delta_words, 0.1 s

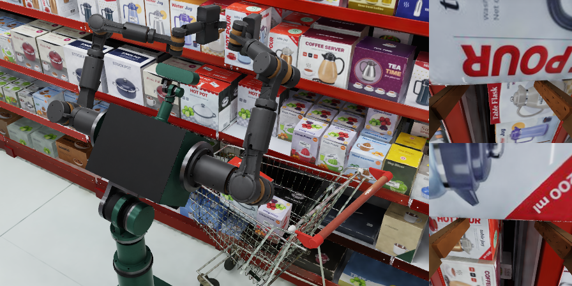R 176 687 1805, 38 11 92, 7 -99 9, 72. L 38 687 1896, 61 12 78, -7 99 -10, 72. Base. Head 0 30. Camera 1237, 0 56 83, 100 0 0

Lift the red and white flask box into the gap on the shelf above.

R right 7 down 1 away 9 tipaway 1 close 1 L right 8 down 1 away 10 tipaway 1 close 1 B500500500 E500501
